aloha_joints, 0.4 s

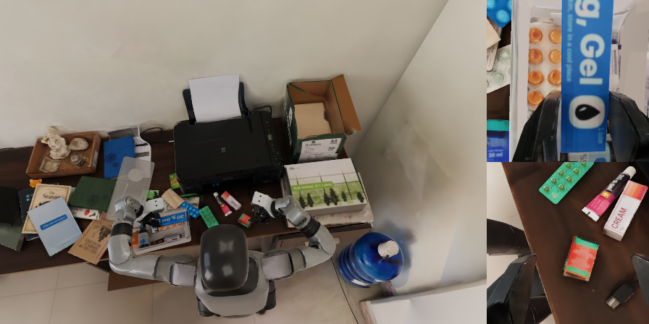R joints -31 -61 5 -37 45 67 49, 228 -87 144, 19 68 -71, 95 -30 -4, 66. L joints -40 91 -39 18 -31 3 -87, 225 272 104, -6 -44 -90, -97 -19 15, 28. Camera -158 -34 1131, 52 -3 -85, -6 -100 0
[-0.693, 1.586, -0.676, 0.308, -0.535, 0.057, -1.512, 0.34, -0.544, -1.063, 0.085, -0.654, 0.784, 1.171, 0.863, 0.81]

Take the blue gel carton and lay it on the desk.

[-0.708, 1.605, -0.668, 0.137, -0.556, 0.192, -1.426, 0.26, -0.657, -1.037, 0.201, -0.601, 0.740, 1.142, 0.894, 0.80]
